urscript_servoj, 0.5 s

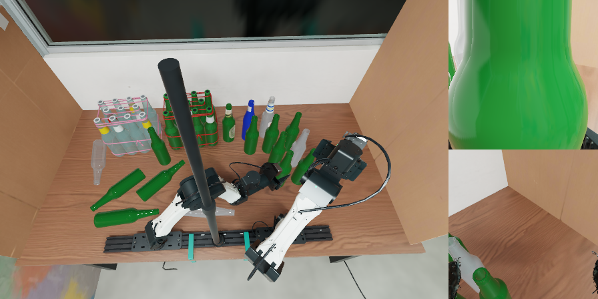R joints -45 43 73 -53 -2 0, 168 -410 405, 67 -64 -38, -69 -72 0, 91. L joints -66 132 68 64 -2 -1, 250 -291 134, 44 -90 -1, -90 -44 0, 65. Camera -200 -23 1008, 55 -1 -84, -4 -100 -1
servoj([-0.7773, 0.7516, 1.2694, -0.9204, -0.0370, 0.0062]) # right
rq_move(4) # right
servoj([-1.1592, 2.3119, 1.1845, 1.1251, -0.0362, -0.0114]) # left
rq_move(75) # left

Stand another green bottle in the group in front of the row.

servoj([-1.1641, 2.3866, 1.2009, 1.1811, -0.0410, -0.0080]) # left
rq_move(189) # left
